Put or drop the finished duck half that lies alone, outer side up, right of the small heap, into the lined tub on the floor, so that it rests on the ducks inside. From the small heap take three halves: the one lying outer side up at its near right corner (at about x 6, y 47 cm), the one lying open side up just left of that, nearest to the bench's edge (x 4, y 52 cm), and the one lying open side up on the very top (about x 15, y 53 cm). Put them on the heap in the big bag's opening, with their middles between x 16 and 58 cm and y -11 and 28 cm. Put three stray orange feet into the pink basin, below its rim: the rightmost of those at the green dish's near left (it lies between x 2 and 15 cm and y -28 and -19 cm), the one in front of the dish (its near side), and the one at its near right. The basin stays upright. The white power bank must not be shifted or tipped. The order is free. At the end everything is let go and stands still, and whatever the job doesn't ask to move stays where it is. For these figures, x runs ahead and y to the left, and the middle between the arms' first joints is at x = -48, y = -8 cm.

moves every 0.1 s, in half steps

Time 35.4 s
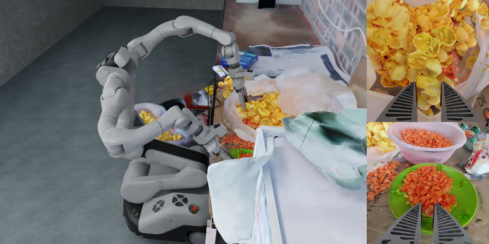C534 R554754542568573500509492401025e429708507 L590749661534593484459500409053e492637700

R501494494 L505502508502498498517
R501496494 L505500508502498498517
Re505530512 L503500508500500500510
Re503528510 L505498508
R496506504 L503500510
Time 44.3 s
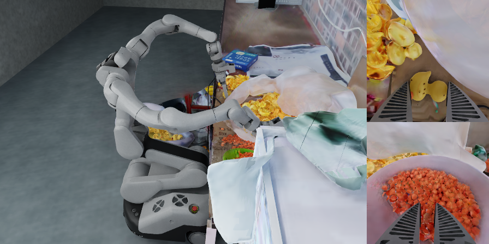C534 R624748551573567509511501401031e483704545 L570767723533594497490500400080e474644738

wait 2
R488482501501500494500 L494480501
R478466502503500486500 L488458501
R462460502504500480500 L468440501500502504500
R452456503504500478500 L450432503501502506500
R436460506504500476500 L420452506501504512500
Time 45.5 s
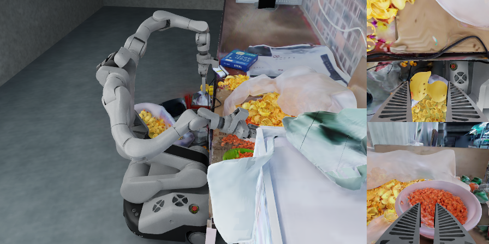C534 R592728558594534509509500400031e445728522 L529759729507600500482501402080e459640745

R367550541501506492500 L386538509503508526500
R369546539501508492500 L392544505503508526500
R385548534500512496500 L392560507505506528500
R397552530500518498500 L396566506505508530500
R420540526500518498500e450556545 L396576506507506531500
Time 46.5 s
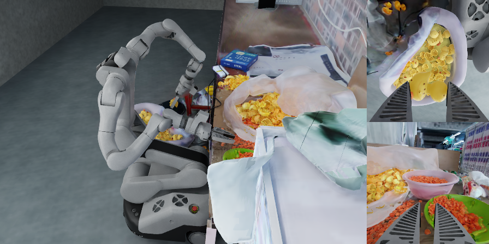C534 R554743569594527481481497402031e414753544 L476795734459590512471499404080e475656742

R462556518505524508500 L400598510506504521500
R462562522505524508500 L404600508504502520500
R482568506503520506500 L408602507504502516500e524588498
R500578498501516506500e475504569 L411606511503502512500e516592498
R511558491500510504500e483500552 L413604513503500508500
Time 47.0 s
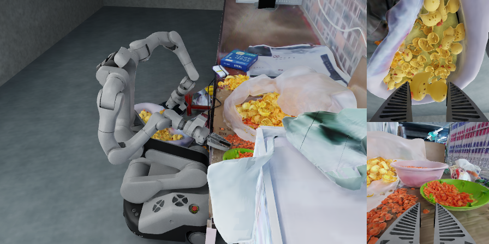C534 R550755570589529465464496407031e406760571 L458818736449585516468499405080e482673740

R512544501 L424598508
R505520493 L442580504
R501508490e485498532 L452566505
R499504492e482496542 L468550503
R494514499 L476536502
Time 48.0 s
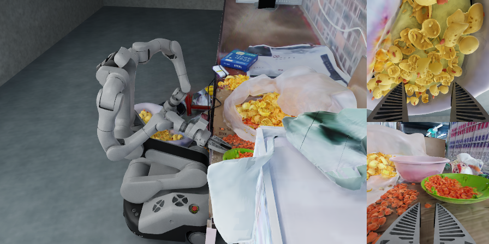C534 R552761571588531465464497407031e403760581 L443839737447583516468499405102e483689738

hold
hold
hold
hold
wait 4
R518504494 L512484497
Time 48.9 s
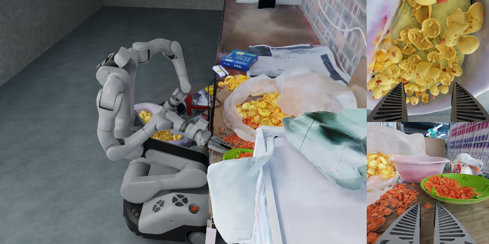C534 R552761571588531465464497407031e403760581 L443839737447583516468498405103e483689738

R535510486 L521468494
R541508488498498498500 L537450492
R539504492e523498526 L545436489
R526506495e511496533 L549440489
R510512503 L543448490
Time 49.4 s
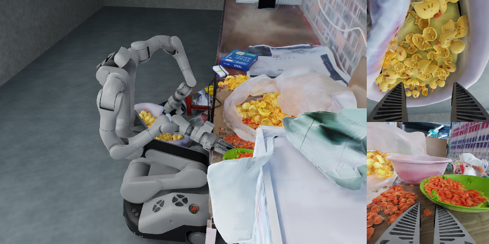C534 R560764568589531465465496407031e408760584 L452826734446583516469498405103e483680739

R502510502 L532462495
R502506498 L524472498
R502506498 L512486501
R502506498e496498517 L506494501
R500506500e496498517
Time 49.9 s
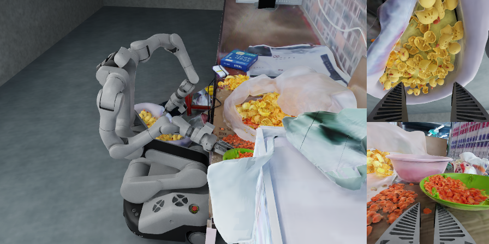C534 R560765567589530465465496407031e407760586 L455821733447583516469498405103e483677739

R498506502
R500506502
R500506502
R500506502
R500506502
R500506502
R500506502
R500506502502500502495
R500506502502500502495
R500506502500500502493
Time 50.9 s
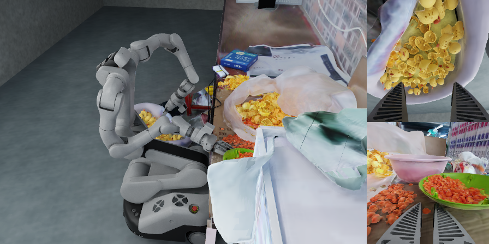C534 R560765567588530465464496407026e407760587 L455821734447583516468498405103e483676739

R500506504500500502493
R501506506500498502493
R501506506500498500493
R501506506500500500493
R498504502500500500493
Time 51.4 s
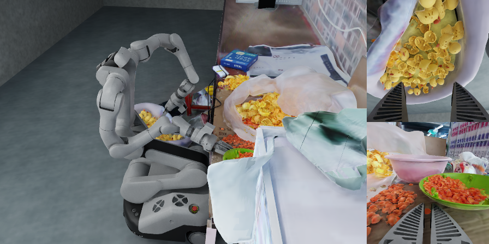C534 R560765567589530465464496407013e407760586 L455821734447583516468498405103e483676739

R498504504500500502495
R498504504500500502495
R498504504500500502495
R498504504500500500495
R498504504500500500507
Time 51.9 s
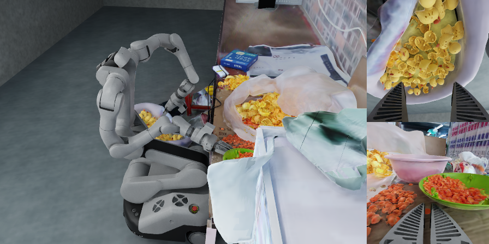C534 R560765567588530464464496407012e407760587 L455821734447583516468498405103e483676739

R498504504
R498504504
R498504504
R488492517
R479478528
R464462544500496500500
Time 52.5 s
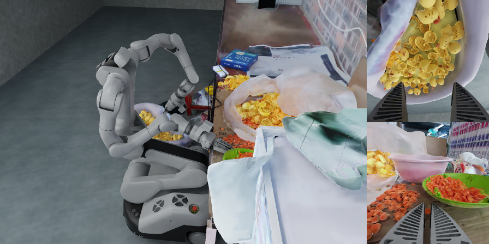C534 R557763571588531465465496407012e406759587 L455821734447583516468498405103e483676739

R455454553502494498500
R470434539504480498500e474498497
R486416521504468496500e495504470
R518414496504466496500
R545424489502466496500
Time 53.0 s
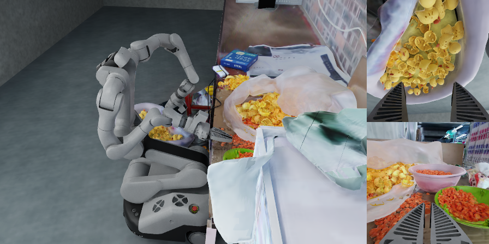C534 R555747576594531487487500401012e408760582 L455821734447583516468498405103e483676739

R584430476500474496500
R607444467500478498500
R619450462500480498500
R621452460498482498500
R620456458498484500500
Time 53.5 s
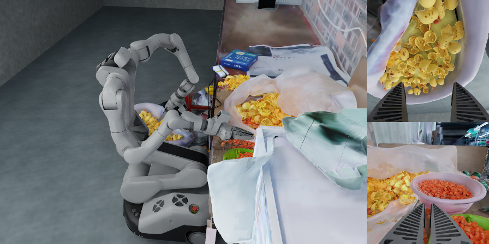C534 R582738568594532507507501400012e439755567 L455821734447583516468498405103e483676739

R620454454498484502500e614438412
R616466456499488506500e611426421
R612480453495494513500
R600498470496496519500
R590510473496498522500
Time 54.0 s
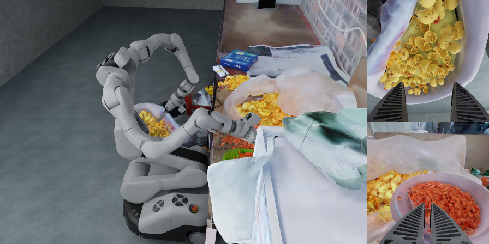C534 R606737560589543514515501401012e463739554 L455821734447583516468498405103e483676739

R574522479494502525500
R564522478494504525500
R553522489496504524500e571404511
R547518487496504520500
R539506488495504515500
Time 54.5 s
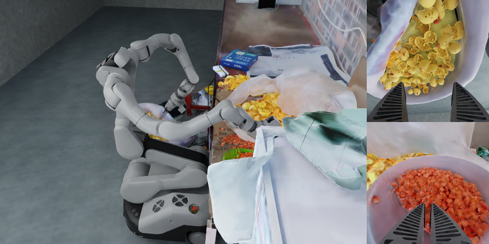C534 R621749556575566510513501401011e483715556 L455821734447583516468498405103e483676739

R533498493497502510500
R522490500
R514482499
R508490499498500496520
R506492497498500496520
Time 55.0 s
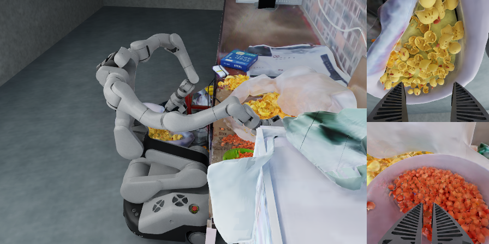C534 R624749556572568510513501401024e487707559 L455821734447583516468498405103e483676739

R506494497498500498512
R506496495
R506494497
R502496502
hold
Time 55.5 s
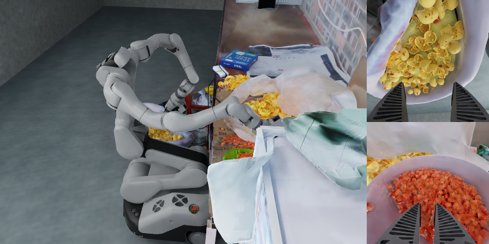C534 R624748556573568509512501401030e487707559 L455821734447583516468498405103e483676739

hold
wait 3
R490482501501500492500
R478464502503500486500
R458464504504502483500
R450458505504502480500
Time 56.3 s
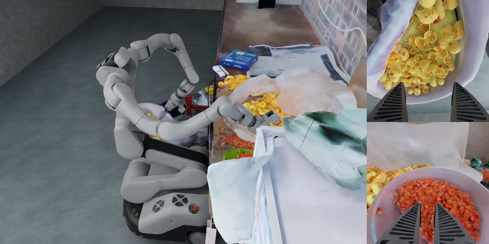C534 R620737556581558509511500401030e481718555 L455821734447583516468498405103e483676739

R437460508504500478500
R428462507504500478500e429582473
R426474507502502482500e429572477
R432476499500504482500
R448484503503504486500
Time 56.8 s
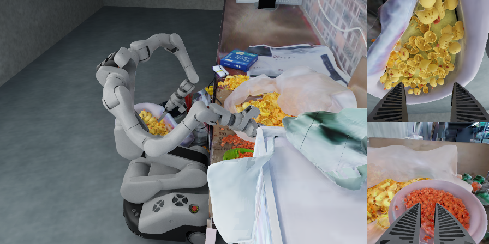C534 R604727557591541508509499400030e466736551 L455821734447583516468498405103e483676739

R462494504503502492500
R480498504e479512488
R494500501e490502485
hold
R498504502
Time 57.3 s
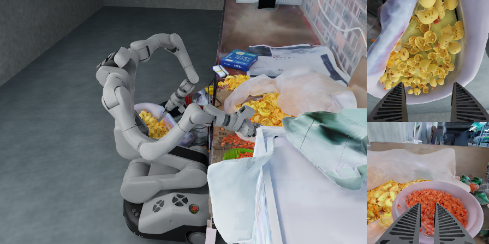C534 R601726557592538508508500400030e461739550 L455821734447583516468498405103e483676739

R498504502
R498504504
hold
hold
hold
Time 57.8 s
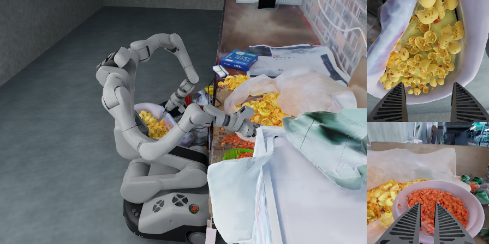C534 R600726557592538508509500400030e461739550 L455821734447583516468498405103e483676739

hold
hold
hold
hold
hold
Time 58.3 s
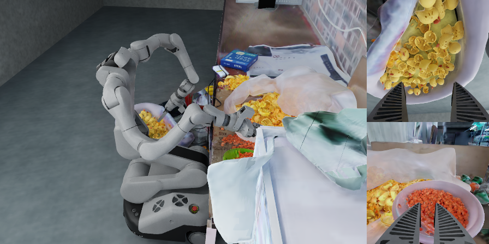C534 R600726557592538508509500400030e461739550 L455821734447583516468498405103e483676739

hold
hold
hold
hold
hold
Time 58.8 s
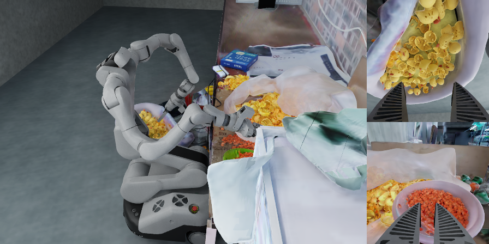C534 R600726557592538508509500400030e461739550 L455821734447583516468498405103e483676739

done
